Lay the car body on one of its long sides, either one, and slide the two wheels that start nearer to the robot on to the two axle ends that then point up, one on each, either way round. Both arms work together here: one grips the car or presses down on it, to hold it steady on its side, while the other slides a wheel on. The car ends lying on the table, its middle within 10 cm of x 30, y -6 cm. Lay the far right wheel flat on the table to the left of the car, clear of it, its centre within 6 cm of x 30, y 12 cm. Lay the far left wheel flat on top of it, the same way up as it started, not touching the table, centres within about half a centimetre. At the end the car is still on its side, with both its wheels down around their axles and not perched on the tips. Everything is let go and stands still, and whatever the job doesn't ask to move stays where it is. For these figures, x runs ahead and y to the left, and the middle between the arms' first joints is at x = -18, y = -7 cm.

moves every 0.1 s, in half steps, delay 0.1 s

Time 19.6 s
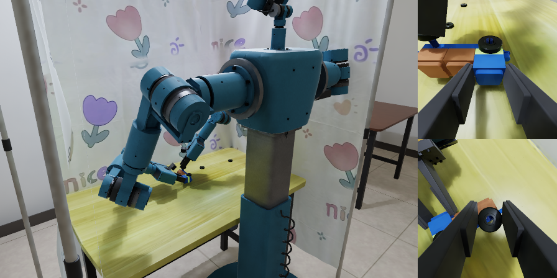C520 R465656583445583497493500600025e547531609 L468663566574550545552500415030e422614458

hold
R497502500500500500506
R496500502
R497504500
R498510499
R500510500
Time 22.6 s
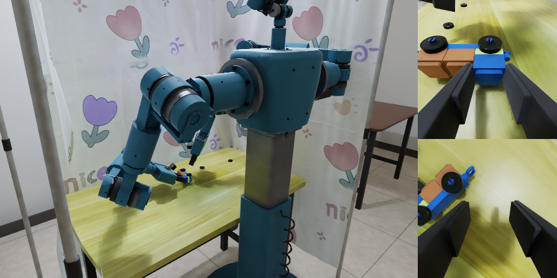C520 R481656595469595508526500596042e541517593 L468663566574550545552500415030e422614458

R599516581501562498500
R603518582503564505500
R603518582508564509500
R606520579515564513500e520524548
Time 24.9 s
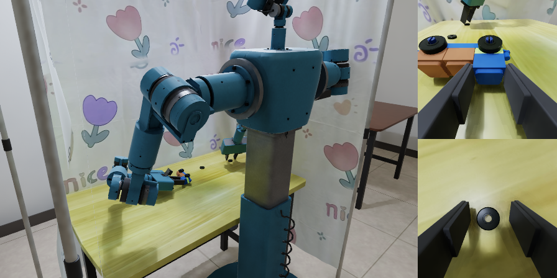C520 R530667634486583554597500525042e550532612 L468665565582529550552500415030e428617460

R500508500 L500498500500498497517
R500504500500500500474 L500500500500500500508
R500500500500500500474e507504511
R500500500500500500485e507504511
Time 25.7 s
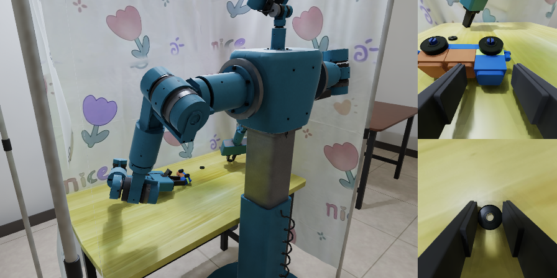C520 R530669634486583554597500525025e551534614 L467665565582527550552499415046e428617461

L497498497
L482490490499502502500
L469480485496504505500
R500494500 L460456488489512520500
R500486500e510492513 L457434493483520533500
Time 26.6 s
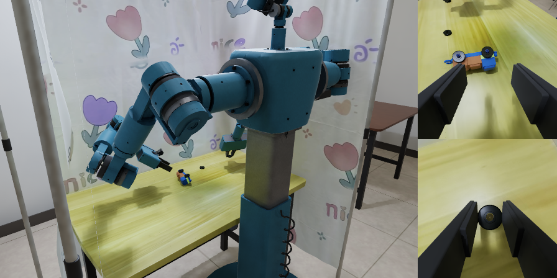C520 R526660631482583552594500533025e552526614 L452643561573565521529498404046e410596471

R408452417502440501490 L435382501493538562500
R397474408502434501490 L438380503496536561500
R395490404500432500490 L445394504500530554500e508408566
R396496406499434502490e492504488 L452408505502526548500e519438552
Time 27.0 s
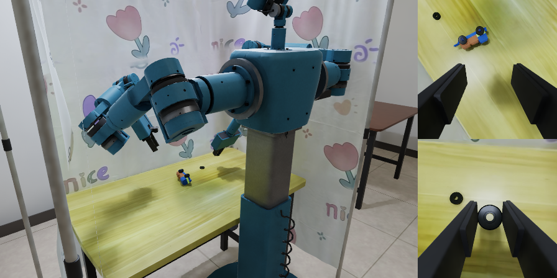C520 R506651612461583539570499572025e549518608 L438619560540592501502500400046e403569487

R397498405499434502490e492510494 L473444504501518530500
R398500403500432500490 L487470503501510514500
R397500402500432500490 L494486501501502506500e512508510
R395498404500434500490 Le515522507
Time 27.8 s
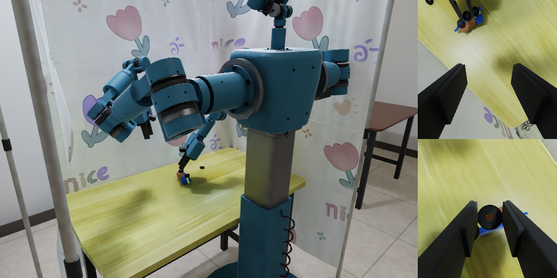C520 R462651570447584486473499596025e545529605 L433608561521598498492500400046e407564495

R427516432497456500490 Le510514503
R449532452499472502490 Le512518505
R476550470500484500490
R490562487
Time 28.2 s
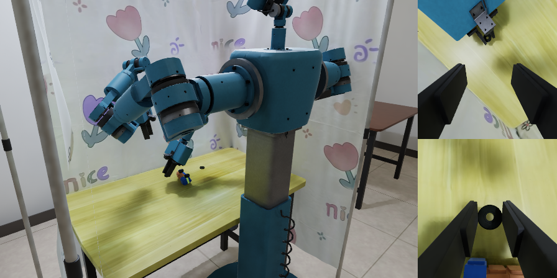C520 R448656558453584471445499584025e542547601 L433608561521598498492500400046e408565495

R501554496e506566492
R503542497e508552496
R500522497
R500508500 Le512514505
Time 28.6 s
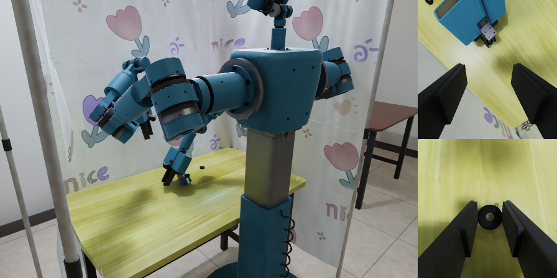C520 R448666557454584470444499583025e542558599 L433608561521598498492500400046e409565496

Le510514503
hold
hold
hold
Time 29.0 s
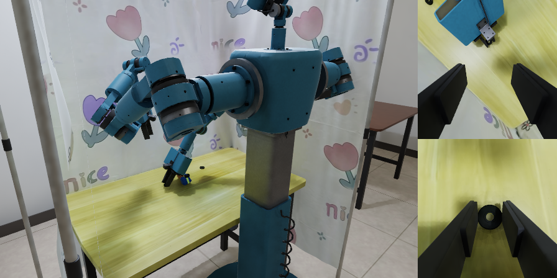C520 R448666557454584470445499583025e542559599 L433608561521598498492500400046e410567496

hold
R500506500
R500510500
R501512498
R500510497
R500506500500498500514
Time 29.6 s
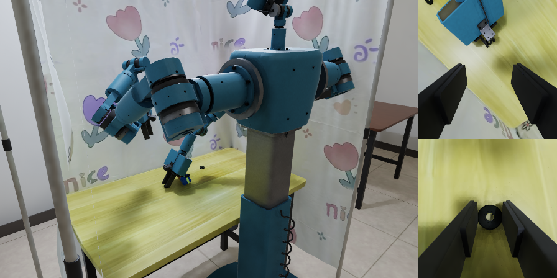C520 R448668557454584470445499583025e543561598 L433608561521598498492500400046e410567496

R500502500500498500512
R500500500499500502505
hold
hold
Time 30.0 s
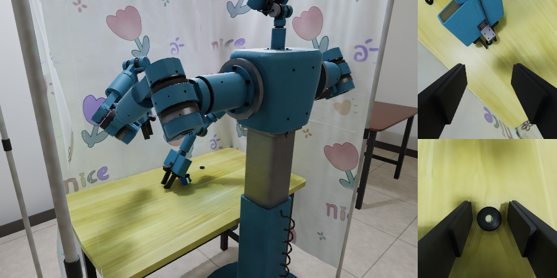C520 R448668557454583470444499583037e543562598 L433608561521598498492500400046e410567496

hold
R500492500
R500482500
R502452507500504500500
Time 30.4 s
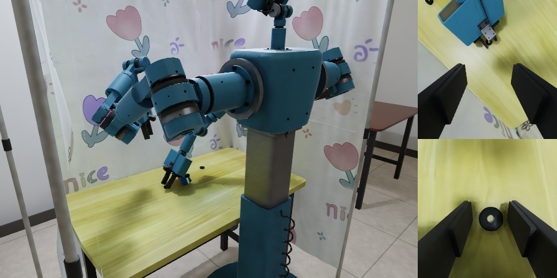C520 R448667556454583469444499583037e543560599 L433608561521598498492500400046e410567496

R507426514500506500500
R525428542501520498500
R543440564500534500500
R564468589502544501505
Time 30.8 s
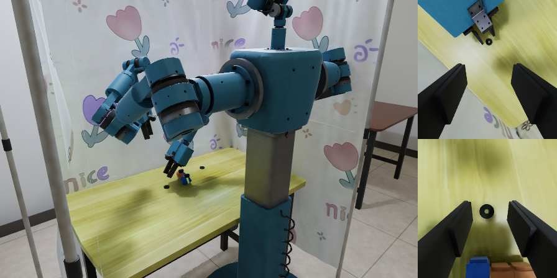C520 R452654561451583474454500589037e543544604 L433608561521598498492500400046e410567496

R577488605503552500505
R583496610503554500500
R583498607503556500500
R584500606501556498500e496440471
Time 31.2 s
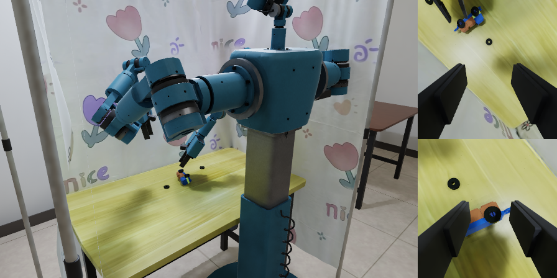C520 R467651583444583496493500600042e546525607 L433608561521598498492500400046e410567496

R583500604501556498500
R575510595501548498500
R568522584500544500500
R547544557500530500500
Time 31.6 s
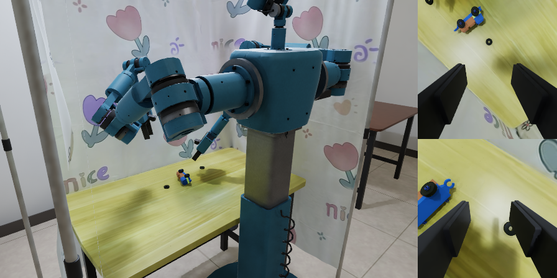C520 R483652604447583518532500595042e545518603 L433608561521598498492500400046e410567496

R527562530501516498500
R514552511500508500500
R506536499
R501520498
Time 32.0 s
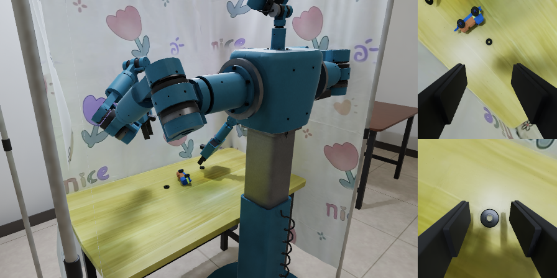C520 R489663610450583524543500590042e545526604 L433608561521598498492500400046e410567496

R501506498e505508512
Re507502511
hold
hold
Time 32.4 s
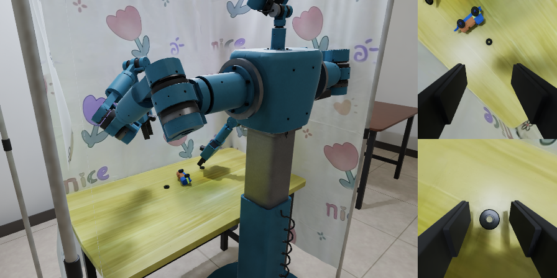C520 R489664611449583524543499590042e545528605 L433608561521598498492500400046e410567496

hold
R500504500
R500506500
R500510500
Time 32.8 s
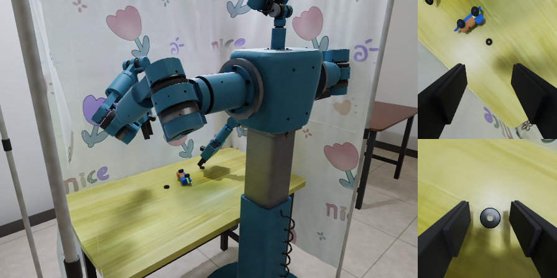C520 R489665610450583524543500590042e545529605 L433608561521598498492500400046e410567496

R500516500
R500518500
R500516500e509520518
R500512500e512518520
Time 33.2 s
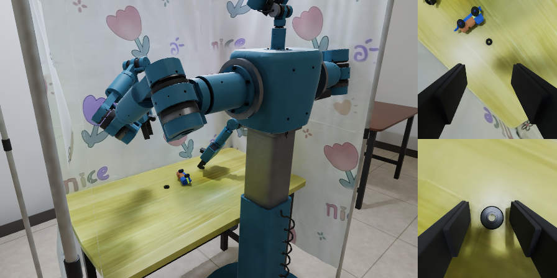C520 R489668610450583524543500590042e545532606 L433608561521598498492500400046e410567496

R503508500
R500504500500500500474
R500502500500500500474
R500500500500500500484
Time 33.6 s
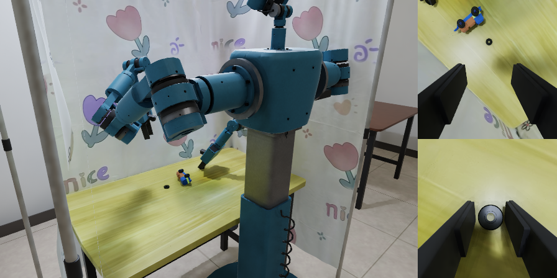C520 R489669610450583524543500590028e546534608 L433608561521598498492500400046e410567496

R500500500500500500491
R500500500500500500491
R500500500500500500491
R500492500
R500486500
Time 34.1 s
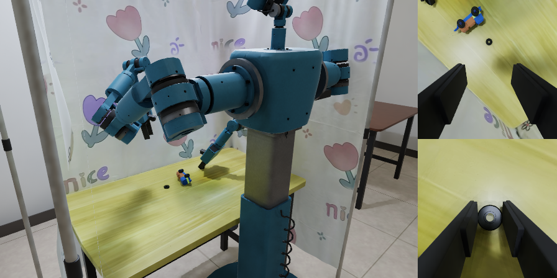C520 R489669610450583524543500590025e547533608 L433608561521598498492500400046e410567496

R492462488500494500490
R485438477500488500490e508446506
R459428449500470500490e509442502
R441428423500456500490
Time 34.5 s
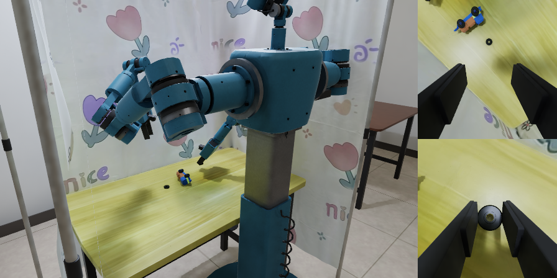C520 R486660606448583520535500594025e547527608 L433608561521598498492500400046e410567496

R426450401502446501490
R420474390500440500490
R419490384499436502490
R418498386499438502490
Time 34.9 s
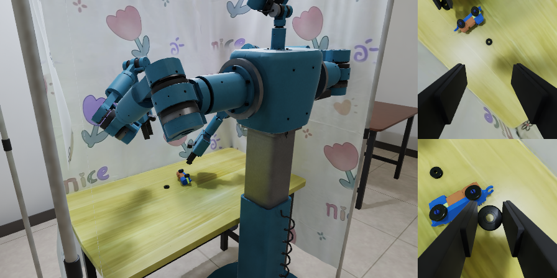C520 R471651584445584497493499600025e547524607 L433608561521598498492500400046e410567496

R429506397499446502490
R436506408499452502490
R459526440498470499490
R475544464497486500490
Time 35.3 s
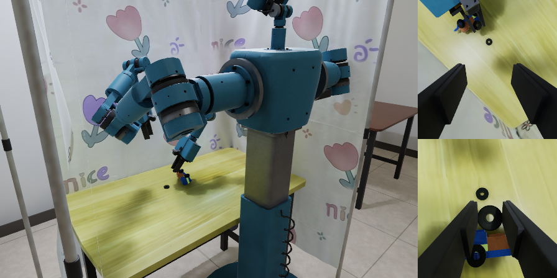C520 R457653564450584476456499590025e546538608 L433608561521598498492500400046e410567496

R491554482500494500490
R499556492
R495538493e504548495
R491522492e502536494
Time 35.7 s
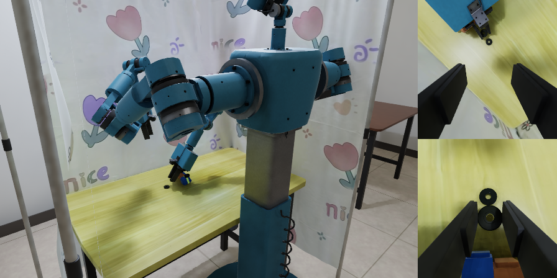C520 R455663561452584474452499587025e545551605 L433608561521598498492500400046e410567496

R485508493
R486502489
R492500494
R497500497
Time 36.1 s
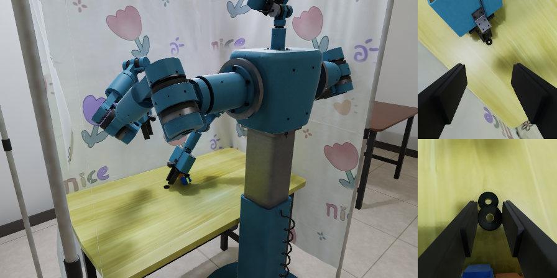C520 R452665560452584474452499588025e544555604 L433608561521598498492500400046e410567496

hold
hold
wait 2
R497502497
R494502495
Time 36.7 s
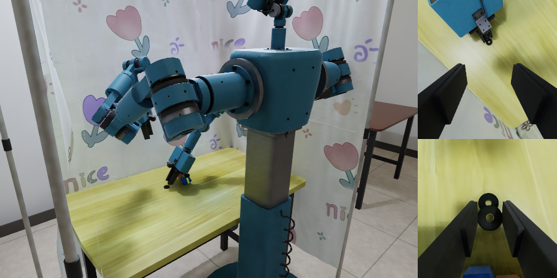C520 R452665559452584474452499588025e544555603 L433608561521598498492500400046e410567496

R486504489
R479506485
R483506486
R489506491
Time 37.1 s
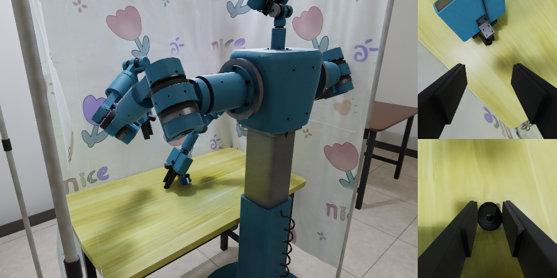C520 R449666557452584475452499587025e543558600 L433608561521598498492500400046e410567496

R495506496
R498506499
R500504500498500499514
R500500500498500499514
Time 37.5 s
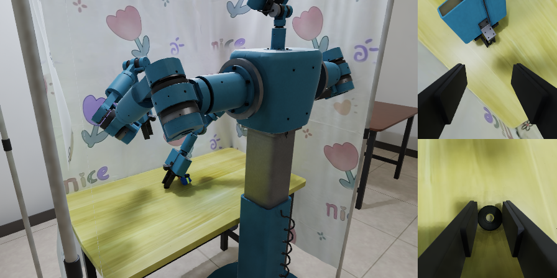C520 R448667557452584474452499587028e542559598 L433608561521598498492500400046e410567496

R500500500499500502507
hold
hold
hold
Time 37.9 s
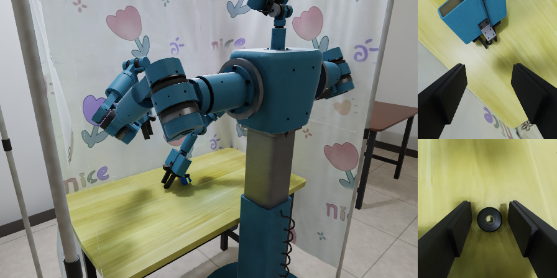C520 R448667557451583474452499587038e543559599 L433608561521598498492500400046e410567496

R500492500
R500486500
R500462503
R505440504
R513430516
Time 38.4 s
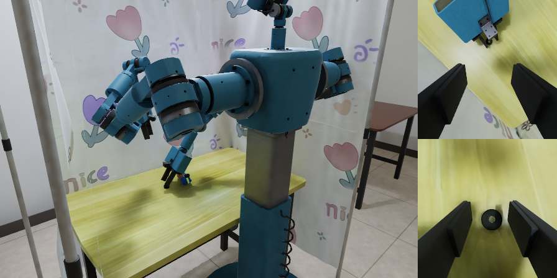C520 R448662556452583473451500587038e543554601 L433608561521598498492500400046e410567496

R524432525
R521454522
R513476516
R505490507
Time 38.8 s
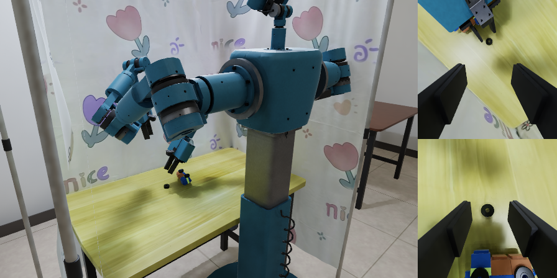C520 R452650560451583473451499587038e544542606 L433608561521598498492500400046e410567496

R500496503
hold
hold
hold
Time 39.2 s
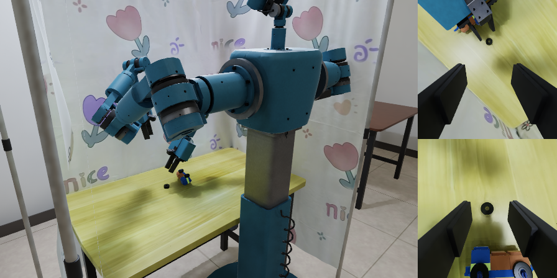C520 R452650560451583473451499587038e544541607 L433608561521598498492500400046e410567496

hold
hold
hold
hold
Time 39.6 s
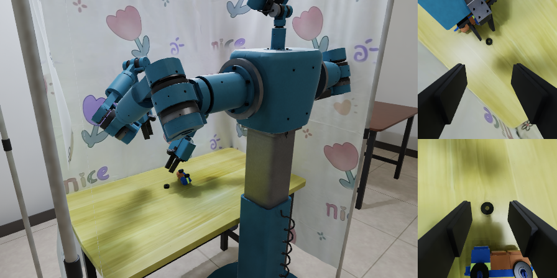C520 R452650560451583473451499587038e545541607 L433608561521598498492500400046e410567496

hold
hold
hold
hold
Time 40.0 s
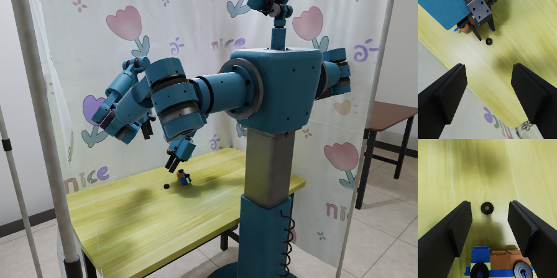C520 R452650560451583473451499587038e545541607 L433608561521598498492500400046e410567496

hold
hold
hold
hold
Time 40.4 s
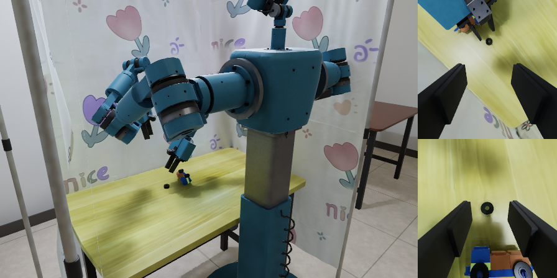C520 R452650560451583473451499587038e545541607 L433608561521598498492500400046e410567496

done
